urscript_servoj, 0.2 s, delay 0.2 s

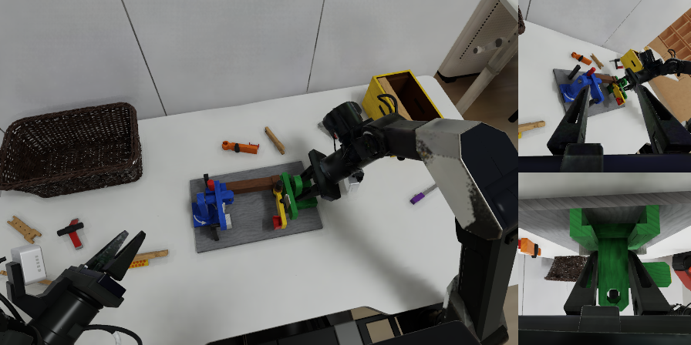R joints 17 123 -76 29 44 117, 338 -110 45, 1 70 -72, -100 4 2, 30. L joints -17 60 -24 -24 -21 -37, 231 195 226, 78 -61 -15, -40 -66 63, 50. Camera 43 44 671, 49 -11 -86, -22 -98 0
servoj([0.3001, 2.1492, -1.3239, 0.5008, 0.7615, 2.0378]) # right
rq_move(172) # right
servoj([-0.2903, 1.0533, -0.4115, -0.4258, -0.3659, -0.6445]) # left
rq_move(117) # left

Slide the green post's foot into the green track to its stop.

servoj([0.2860, 2.1415, -1.3405, 0.5391, 0.7656, 2.0181]) # right
rq_move(143) # right
rq_move(116) # left
